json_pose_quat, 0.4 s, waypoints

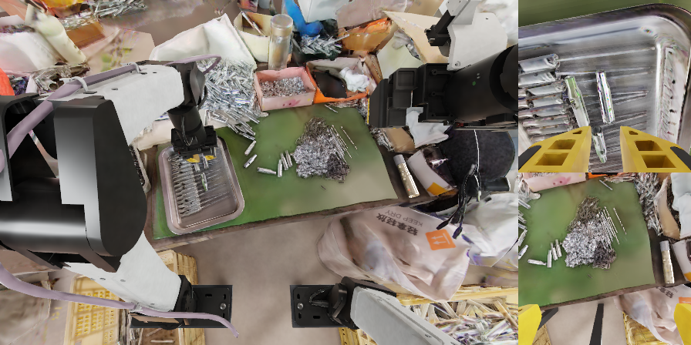R 271 -221 306, 48 -3 -88, -2 -100 2, 94. L 342 155 57, -2 1 -100, 17 -98 -1, 20. Camera 56 7 550, 44 0 -90, 0 -100 0
{"right": {"position": [0.271, -0.221, 0.306], "rotation": [0.011, 0.969, -0.010, 0.246], "gripper": 0.094}, "left": {"position": [0.342, 0.155, 0.057], "rotation": [0.006, -0.996, -0.087, 0.009], "gripper": 0.020}}

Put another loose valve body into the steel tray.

{"right": {"position": [0.272, -0.221, 0.306], "rotation": [0.011, 0.969, -0.010, 0.247]}, "left": {"position": [0.345, 0.104, 0.072], "rotation": [0.008, -0.963, 0.269, -0.007], "gripper": 0.024}}
